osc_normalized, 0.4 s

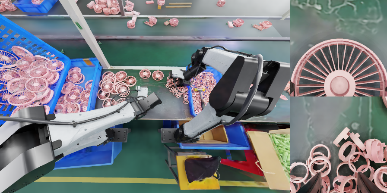R 333 -215 53, -4 38 -92, 100 4 -3, 38. L 215 11 32, 52 -2 -86, 1 -100 3, 88. Camera 50 -5 554, 35 0 -94, 1 -100 0

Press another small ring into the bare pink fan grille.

[0.001, 0.004, 0.000, 0.001, 0.009, 0.010, 0.22, 0.000, 0.000, 0.000, 0.001, -0.003, -0.005, 0.02]
